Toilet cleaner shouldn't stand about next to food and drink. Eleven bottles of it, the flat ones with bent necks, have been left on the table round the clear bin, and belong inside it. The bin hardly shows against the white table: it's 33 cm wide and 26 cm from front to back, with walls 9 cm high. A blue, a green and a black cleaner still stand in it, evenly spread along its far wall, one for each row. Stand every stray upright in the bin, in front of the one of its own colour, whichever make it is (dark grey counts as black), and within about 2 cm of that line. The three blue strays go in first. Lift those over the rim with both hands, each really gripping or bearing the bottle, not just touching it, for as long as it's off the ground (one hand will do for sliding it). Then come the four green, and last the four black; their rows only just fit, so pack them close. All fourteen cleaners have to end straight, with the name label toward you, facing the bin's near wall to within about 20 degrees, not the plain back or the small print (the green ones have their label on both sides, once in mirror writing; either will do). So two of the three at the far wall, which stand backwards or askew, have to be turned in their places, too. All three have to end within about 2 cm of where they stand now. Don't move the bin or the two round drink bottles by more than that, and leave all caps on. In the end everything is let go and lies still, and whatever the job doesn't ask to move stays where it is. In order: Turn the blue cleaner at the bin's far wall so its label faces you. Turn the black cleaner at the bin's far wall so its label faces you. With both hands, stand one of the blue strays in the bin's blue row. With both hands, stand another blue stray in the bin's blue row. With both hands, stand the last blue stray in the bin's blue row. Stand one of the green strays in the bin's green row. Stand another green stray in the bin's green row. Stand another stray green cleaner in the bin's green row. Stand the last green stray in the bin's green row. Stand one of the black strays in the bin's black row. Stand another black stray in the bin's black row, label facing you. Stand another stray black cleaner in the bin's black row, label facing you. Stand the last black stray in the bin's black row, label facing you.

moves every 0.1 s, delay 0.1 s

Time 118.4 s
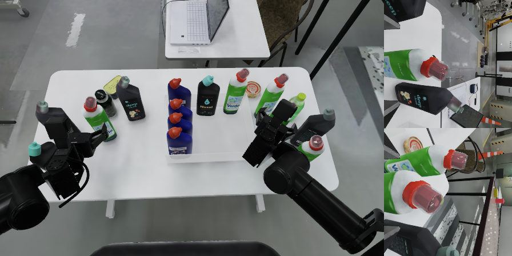C562 R581669354555542572579500439093e599633244 L423663342495543590600500505097e376607229

R505506507500500500460
R502504501499500500460
R499501500499500500460
R500500500500500500460
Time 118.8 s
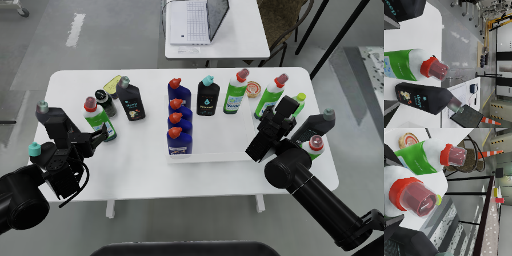C562 R583671357556542572579500439065e597634244 L423663342495543590600500506097e376607229

R500500500500500500460
R500501500500500500460
R500494500
R500487500
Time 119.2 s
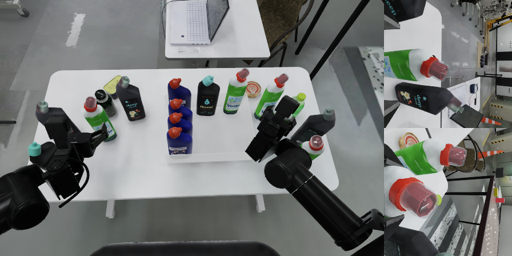C562 R583671357556542572579500439065e597634245 L423663342495543590600500506097e376607229

R500474501
R501462503
R502452505
R502449504e506493503
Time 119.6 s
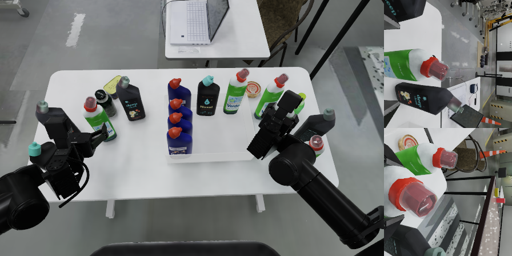C562 R582663356556544571579499439065e599632245 L423663342495543590600500506097e376607229

R502451504e503496503
R501459503
R500478502
R502486503
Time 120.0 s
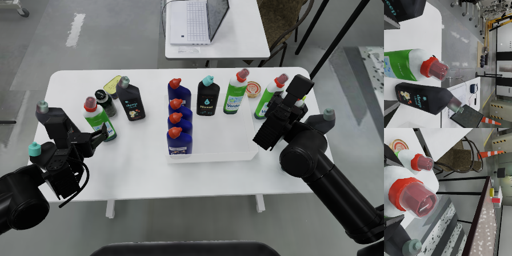C562 R582648357555543571579499439065e601629246 L423663342495543590600500506097e376607229

R502493502
R501493502
R501493502
R501494501
R501497501
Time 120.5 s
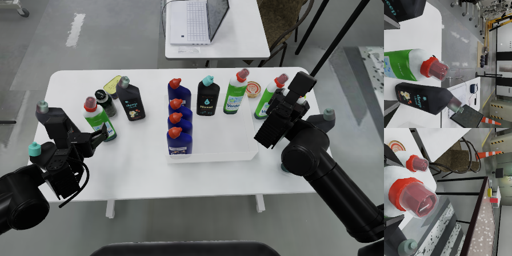C562 R583647357555543571579500439065e601629247 L423663342495543590600500506097e376607229

hold
hold
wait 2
R492497497500497500490
R484494495500494500490
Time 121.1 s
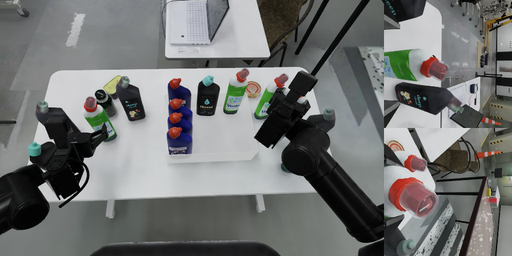C562 R582646357555542572579500439065e602629247 L423663342495543590600500506097e376607229

R472494496500490500490
R465497498499487500490
R469499499499489500490
R470498504500489500490e491507502
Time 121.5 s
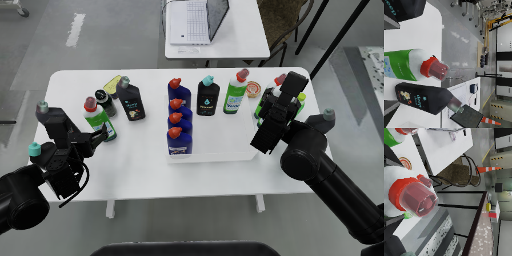C562 R571643356544542579588500452065e602629247 L423663342495543590600500506097e376607229

R466500508500488500490e488508504
R471501505500491501490
R479501504499493500490
R482501505500494500490
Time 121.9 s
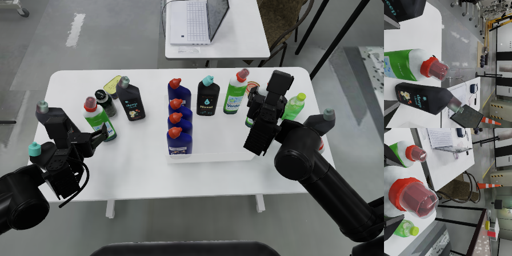C562 R561643358534542584593500463065e599630248 L423663342495543590600500506097e376607229

R477502508500492500490
R474504509499491500490
R472508514500487500490
R471511518500484500490e495500507
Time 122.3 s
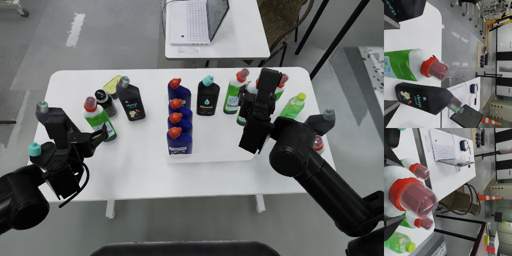C562 R552644362523542588597500475065e598629251 L423663342495543590600500506097e376607229

R483518518499484500490
R492520519499485500490
R504520515500489499490
R508517512500492499490
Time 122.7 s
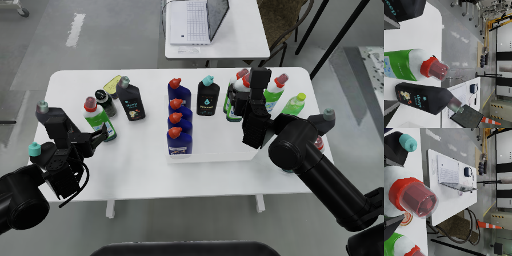C562 R545650369502542591600500498065e598628253 L423663342495543590600500506097e376607229

R508518510499494500490
R507519510499496500490
R504522510
R500523509
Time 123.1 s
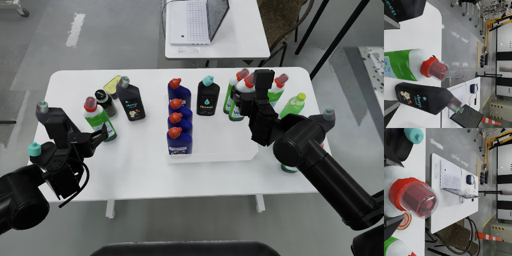C562 R549658374495542591600500505065e599627253 L423663342495543590600500506097e376607229

R496520507
R496516505
R497512504
R497511503
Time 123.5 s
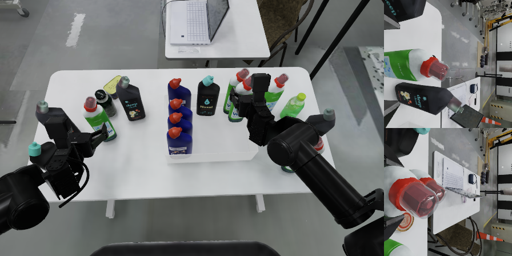C562 R549665377495542590600499505065e596629254 L423663342495543590600500506097e376607229

R497508502
R497507501
R497507501
R496508501
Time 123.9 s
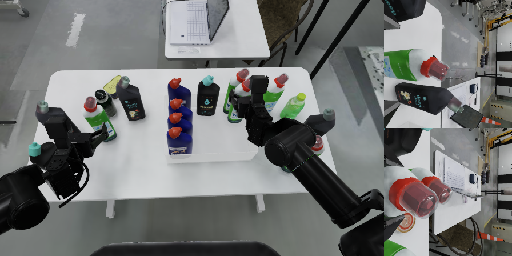C562 R549668378495542590600499505065e594629254 L423663342495543590600500506097e376607229

R497509500
R497506500
R497504499
R497503499
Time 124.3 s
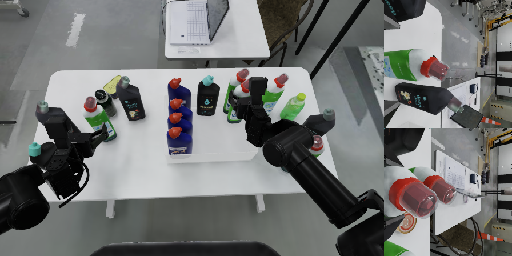C562 R549670379495542590600499505065e593630255 L423663342495543590600500506097e376607229

R497502499500499500514
R497502499500499500513
R497502498500500501511
R498505497
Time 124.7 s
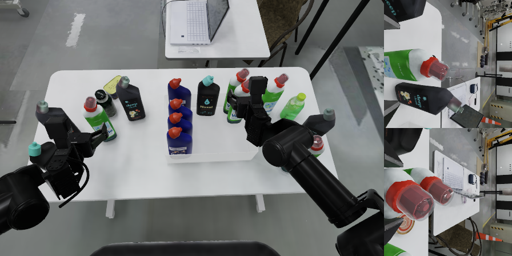C562 R548669379495541591600500506075e593630255 L423663342495543590600500506097e376607229

R498506497
R499505498
R500504498
R500502499
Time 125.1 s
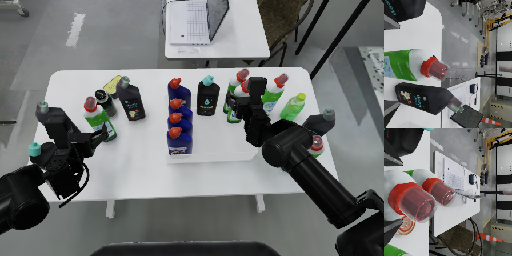C562 R548670379495542591600500506077e593630255 L423663342495543590600500506097e376607229

R500501499
hold
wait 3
R501494488
R501489476
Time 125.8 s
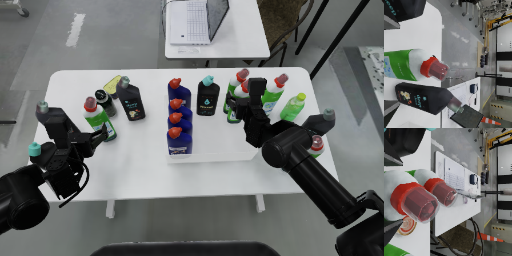C562 R548670378495542591600500506077e594630254 L423663342495543590600500506097e376607229

R503488475
R503490479
R506491484500499499500
R509492488
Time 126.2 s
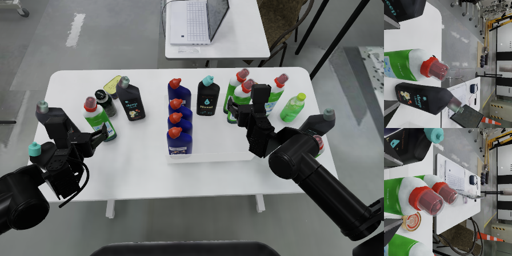C562 R548666368494542591600500506077e600629248 L423663342495543590600500506097e376607229

R515491493500498500500
R517492496500497500500
R528492500499497499516
R535492501498496499516
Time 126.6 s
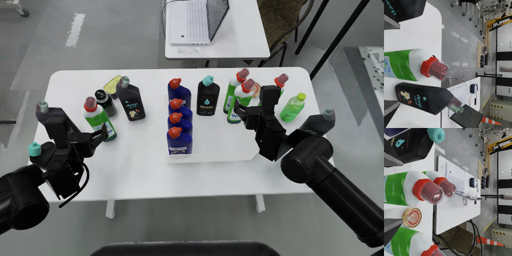C562 R553663365490543590599501510079e606626245 L423663342495543590600500506097e376607229

R530492503499498499511
R528496505497498498500
R527499507495497499500
R528494510497499499500
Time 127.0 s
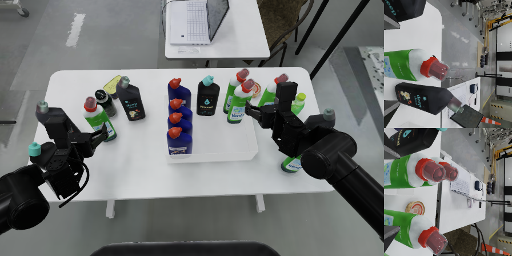C562 R563663366486548587599501516092e611620244 L423663342495543590600500506097e376607229

R521494508499499499500
R520497507498498499500
R522498507497498499500
R521496507
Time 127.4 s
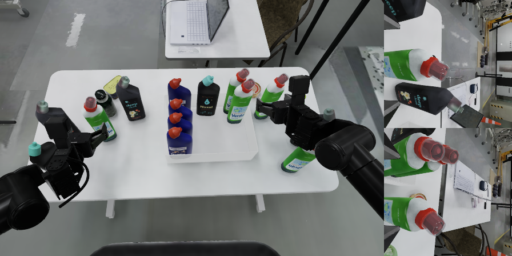C562 R571663368483552584598500519092e614616245 L423663342495543590600500506097e376607229

R516496506499499499500e500498502
R513497504
R510497503500499500500
R509500501
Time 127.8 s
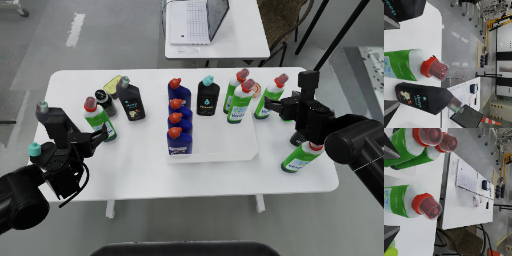C562 R577662370482553583598500521092e614615245 L423663342495543590600500506097e376607229

R511499501500499500500
R509498501
R510498502500499500500
R507498502
